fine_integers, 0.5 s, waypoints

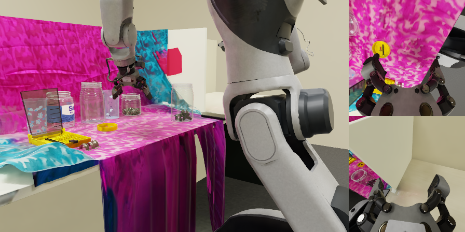R 351 -452 340, 89 37 -28, 37 -93 -3, 121. L 347 208 127, 14 -40 -91, -94 -34 0, 119. Camera -429 1017 274, 58 -79 -19, -81 -59 0
35116,-45249,33975,-22895,-4138,-17120,12060,34714,20759,12689,23267,-16347,5143,11940

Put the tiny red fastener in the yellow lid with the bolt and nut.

done
